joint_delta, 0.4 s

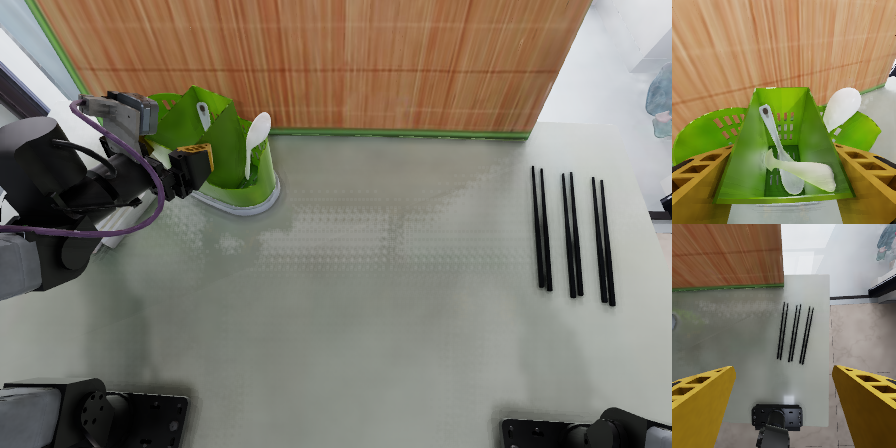R joints -13 78 97 -83 -7 -10, 276 -351 312, 45 2 -89, 0 -100 -3, 93. L joints 3 80 26 35 26 8, 378 255 150, 87 -40 -31, -41 -91 1, 77. Camera 61 -4 543, 43 5 -90, 6 -100 -3

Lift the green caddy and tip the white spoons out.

L500456529478498498459
